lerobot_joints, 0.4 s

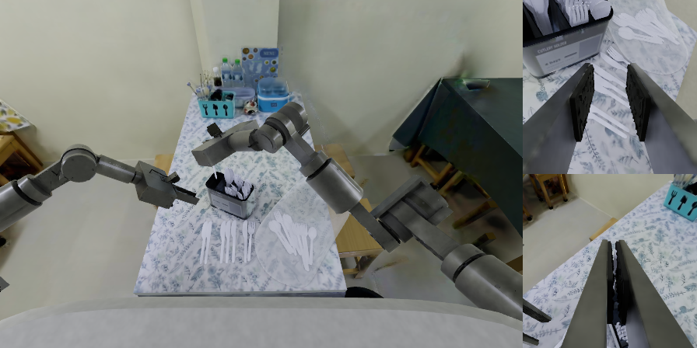R joints 158 -106 -132 -62 30 66 8, 618 163 361, 59 56 -58, 69 -72 1, 2. L joints -118 -58 137 -106 -63 63 6, 518 219 224, 15 -67 -73, -81 -50 29, 24. Torso joints 359. Base. Head 0 49. Camera 61 2 868, 66 0 -76, 0 -100 0
{"right_j1.pos": 158.4, "right_j2.pos": -105.5, "right_j3.pos": -132.0, "right_j4.pos": -61.8, "right_j5.pos": 30.5, "right_j6.pos": 66.2, "right_j7.pos": 8.5, "right_grip.pos": 2, "left_j1.pos": -118.3, "left_j2.pos": -58.5, "left_j3.pos": 137.5, "left_j4.pos": -105.7, "left_j5.pos": -63.4, "left_j6.pos": 62.9, "left_j7.pos": 5.8, "left_grip.pos": 25, "t1.pos": 359.3, "forward.pos": 0.0, "left.pos": 0.0, "turn_left.pos": 0.0, "pan.pos": 0.0, "tilt.pos": 48.7}

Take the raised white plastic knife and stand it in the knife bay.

{"right_j1.pos": 155.4, "right_j2.pos": -105.9, "right_j3.pos": -133.1, "right_j4.pos": -59.9, "right_j5.pos": 28.3, "right_j6.pos": 61.5, "right_j7.pos": 4.9, "right_grip.pos": 0, "left_j1.pos": -118.3, "left_j2.pos": -58.5, "left_j3.pos": 137.5, "left_j4.pos": -105.7, "left_j5.pos": -63.4, "left_j6.pos": 62.9, "left_j7.pos": 5.8, "left_grip.pos": 26, "t1.pos": 359.3, "forward.pos": 0.0, "left.pos": 0.0, "turn_left.pos": 0.0, "pan.pos": 0.0, "tilt.pos": 48.6}
